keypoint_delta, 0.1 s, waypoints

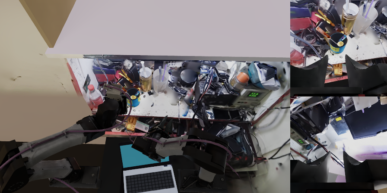R 108 769 347, 35 18 92, -78 -48 39, 29. L -119 688 418, 21 30 93, 98 -6 -20, 40. Camera 1051, -1 84 54, 100 1 0

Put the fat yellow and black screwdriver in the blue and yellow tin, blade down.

R499500500498497501505503498 L495492491498498501507496501
